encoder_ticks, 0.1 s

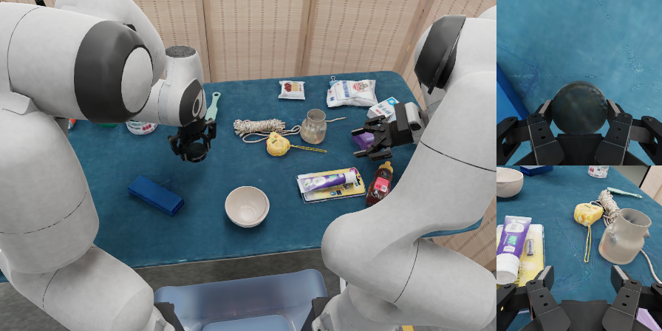R joints -29 33 -4 -117 58 106 152, 498 -359 73, 17 83 -53, 98 -10 16, 68. L joints -31 10 16 -140 -5 148 -89, 462 124 95, -3 1 -100, 53 -85 -2, 61. Camera -200 0 871, 62 -3 -79, -4 -100 0
1719,2421,2001,711,2708,3256,3779,68,1692,2165,2230,452,1991,3736,1041,61

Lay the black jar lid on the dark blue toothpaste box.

1726,2416,1994,749,2632,3211,3784,68,1710,2112,2255,365,2011,3790,1072,22
